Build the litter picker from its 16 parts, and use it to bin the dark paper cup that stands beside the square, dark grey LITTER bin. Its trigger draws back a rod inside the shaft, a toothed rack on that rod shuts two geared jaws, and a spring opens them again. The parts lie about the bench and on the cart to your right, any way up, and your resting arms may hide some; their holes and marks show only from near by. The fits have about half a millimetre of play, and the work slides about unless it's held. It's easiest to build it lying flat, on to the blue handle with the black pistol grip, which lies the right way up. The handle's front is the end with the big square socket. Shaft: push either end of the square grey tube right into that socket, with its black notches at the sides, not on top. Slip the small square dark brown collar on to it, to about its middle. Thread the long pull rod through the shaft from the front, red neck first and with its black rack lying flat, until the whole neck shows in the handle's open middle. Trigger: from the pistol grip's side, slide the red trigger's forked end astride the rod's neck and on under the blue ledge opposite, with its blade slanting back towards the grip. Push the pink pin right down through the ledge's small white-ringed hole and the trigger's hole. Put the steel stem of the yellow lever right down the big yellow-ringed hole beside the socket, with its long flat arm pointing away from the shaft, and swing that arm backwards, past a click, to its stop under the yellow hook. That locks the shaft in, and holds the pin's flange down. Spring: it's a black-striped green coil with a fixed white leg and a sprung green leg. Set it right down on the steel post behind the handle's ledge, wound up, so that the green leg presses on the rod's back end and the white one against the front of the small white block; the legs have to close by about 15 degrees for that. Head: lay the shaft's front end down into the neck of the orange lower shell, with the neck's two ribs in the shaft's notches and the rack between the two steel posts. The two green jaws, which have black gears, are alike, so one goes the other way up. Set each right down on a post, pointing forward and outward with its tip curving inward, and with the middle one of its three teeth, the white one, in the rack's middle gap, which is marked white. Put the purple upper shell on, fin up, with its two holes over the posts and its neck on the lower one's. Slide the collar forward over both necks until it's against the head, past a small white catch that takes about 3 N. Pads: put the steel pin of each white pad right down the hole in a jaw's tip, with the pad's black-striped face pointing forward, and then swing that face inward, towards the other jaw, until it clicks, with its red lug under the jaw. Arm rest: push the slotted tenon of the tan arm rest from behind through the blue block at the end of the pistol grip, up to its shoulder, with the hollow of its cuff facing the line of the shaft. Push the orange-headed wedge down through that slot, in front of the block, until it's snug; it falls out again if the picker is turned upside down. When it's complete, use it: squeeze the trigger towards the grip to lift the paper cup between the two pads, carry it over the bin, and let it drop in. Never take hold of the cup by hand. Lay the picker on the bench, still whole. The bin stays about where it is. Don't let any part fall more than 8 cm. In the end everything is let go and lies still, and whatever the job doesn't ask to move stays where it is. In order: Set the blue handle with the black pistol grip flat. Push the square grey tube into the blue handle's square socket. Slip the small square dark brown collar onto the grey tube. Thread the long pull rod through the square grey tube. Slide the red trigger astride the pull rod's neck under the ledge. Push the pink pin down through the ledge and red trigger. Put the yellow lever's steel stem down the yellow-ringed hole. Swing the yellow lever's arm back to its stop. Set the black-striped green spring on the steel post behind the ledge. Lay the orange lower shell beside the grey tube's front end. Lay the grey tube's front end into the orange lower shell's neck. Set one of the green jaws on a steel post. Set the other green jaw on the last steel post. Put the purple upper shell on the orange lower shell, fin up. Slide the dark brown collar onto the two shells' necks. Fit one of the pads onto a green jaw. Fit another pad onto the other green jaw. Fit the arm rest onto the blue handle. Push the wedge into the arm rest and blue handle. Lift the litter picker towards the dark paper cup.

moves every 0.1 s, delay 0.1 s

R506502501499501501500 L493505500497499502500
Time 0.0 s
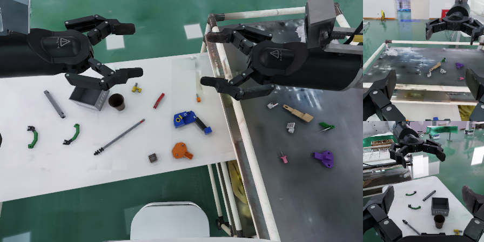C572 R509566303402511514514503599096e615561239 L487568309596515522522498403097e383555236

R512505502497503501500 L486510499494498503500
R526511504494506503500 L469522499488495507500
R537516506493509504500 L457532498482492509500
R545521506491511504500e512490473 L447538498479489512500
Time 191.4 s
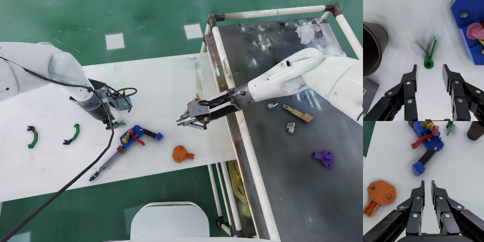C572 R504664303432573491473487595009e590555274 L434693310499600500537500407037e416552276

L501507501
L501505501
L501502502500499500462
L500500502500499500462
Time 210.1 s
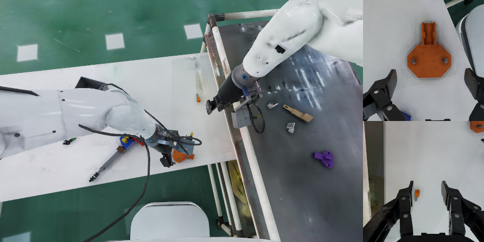C572 R539658314490599503406492466041e588534283 L506694278532594492478500402096e428569270

L505510499
L504510500
L504509498
L504507498
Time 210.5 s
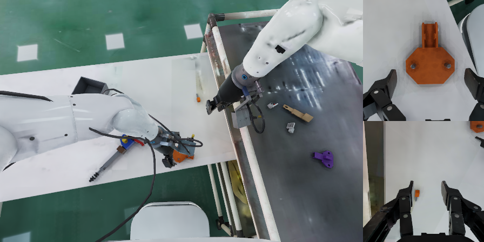C572 R539658314490599503406492466041e588534283 L507698278532594493478500402096e431571269

L503505498
L503505499
L503507499
L504507498
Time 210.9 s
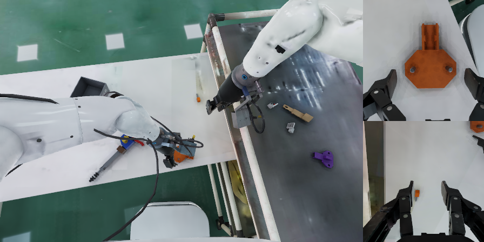C572 R539658314490599503406492466041e588534283 L508700278532594493478500402096e432572268

L503504498499499499460
L502501499500500499460
L501500501500499500460
L500500501500499500460
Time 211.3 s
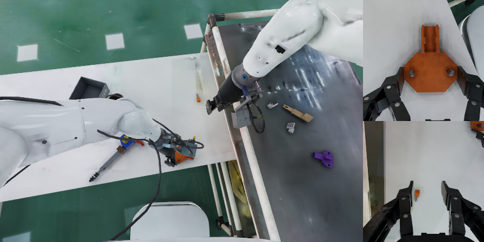C572 R539658314490599503406492466041e588534283 L509701278533594492478500402076e433573268

L499501500500500500460
L499501500500500500460
L500500500
hold
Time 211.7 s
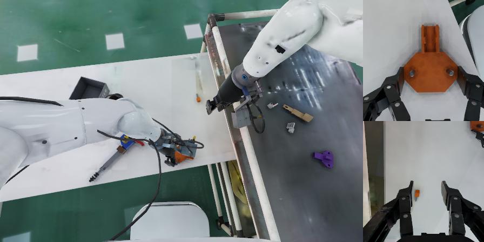C572 R539658314490599503406492466041e588534283 L509702278533594492478500402076e433573268

hold
hold
L494497500499499499490
L487493500498498499490
L476488501497495499490
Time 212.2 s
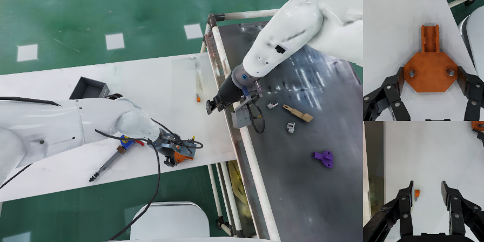C572 R539658314490599503406492466041e588534283 L507701277533594492479499402076e431573267

L470483501496494499490
L470485501496495499490
L470485501497495499490
L470484500497493498490
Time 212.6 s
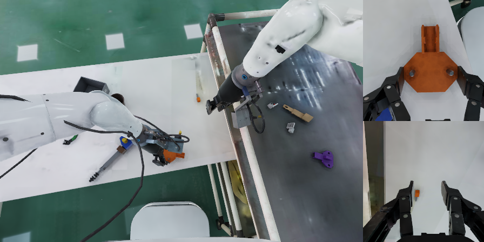C572 R539658314490599503406492466041e588534283 L497695277536593489486494401076e420569266

L465484500497493499490
L464486500497493499490
L465486500497493499490
L466488500497492499490
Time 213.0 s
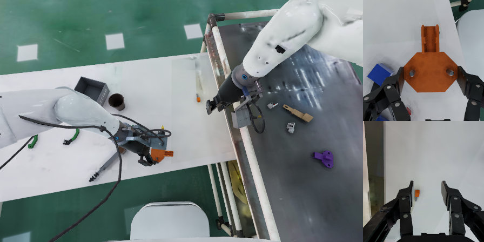C572 R539658314490599503406492466041e588534283 L484689277539592489495490401076e407564262

L466489499498493499490
L465489499499493499490
L467490499499493500490
L467490500499492500490
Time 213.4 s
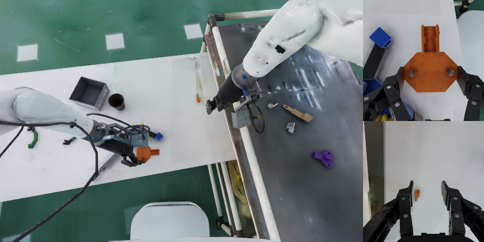C572 R539658314490599503406492466041e588534283 L470685276541591491505488401076e396559255

L467490500500492499490e477490477
L466492500500493500490e480491477
L466496499500493500490
L465499499501492501490
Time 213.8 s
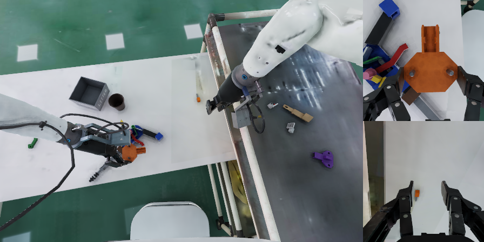C572 R539658314490599503406492466041e588534283 L457682276542591495514488402076e388555247

L465502499501492502490
L468504500501493501490
L467507501502493501490
L465509500502492503490
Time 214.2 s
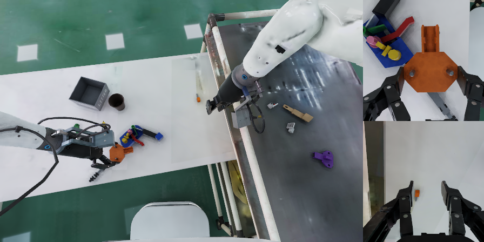C572 R539658314490599503406492466041e588534283 L444683275541591500524490403076e382552239

L466510500502493503490
L467511501503493503490
L466512501503493503490
L472512500502495502490
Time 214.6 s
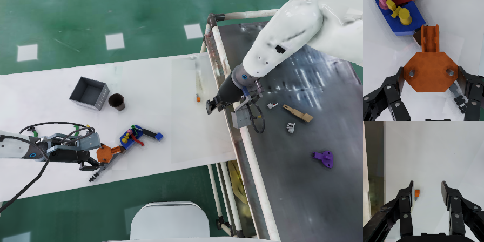C572 R539658314490599503406492466041e588534283 L430688275536593507533494406076e380551233

L479511502502495502490
L485510501501496502490
L488508500501497501490
L490506502
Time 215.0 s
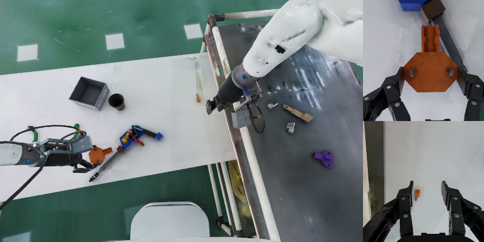C572 R539658314490599503406492466041e588534283 L421692274533594511538497408076e379552230

L495505501501498500490
L497504501
L498505501
L497505502501499501490
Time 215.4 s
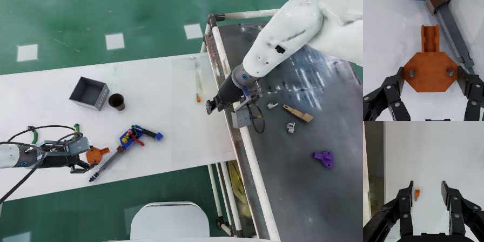C572 R539658314490599503406492466041e588534283 L418694274532594513540499408076e380553228

L499506500
L498505499
L499503500
L502500501
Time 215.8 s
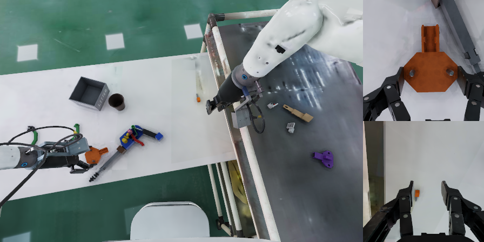C572 R539658314490599503406492466041e588534283 L416697274531594514541500409076e380554228

L503500500
L503500500
L503500500
L503500500
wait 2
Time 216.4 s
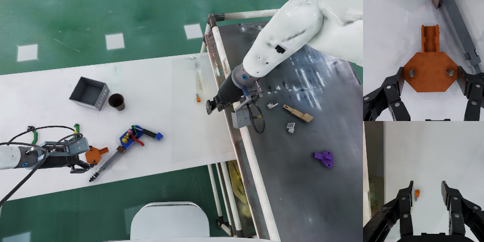C572 R539658314490599503406492466041e588534283 L416697274531594514541500409076e380554228

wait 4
L500502500
L500504500
L499507500
L499508500
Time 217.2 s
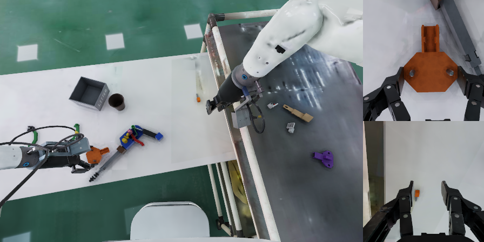C572 R539658314490599503406492466041e588534283 L417698275531594514541500409076e381555228

L500508500
L500505499
L500505499
L499505500
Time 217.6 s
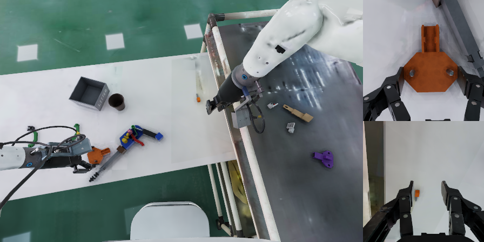C572 R539658314490599503406492466041e588534283 L417700275531594514541500409076e382557229

L499504500
hold
hold
hold
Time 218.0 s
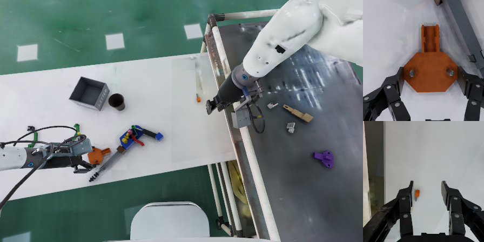C572 R539658314490599503406492466041e588534283 L417701275531594514541500409076e383558229

hold
L499500500500499500514
L500499500500499500512
L500499500500500500511
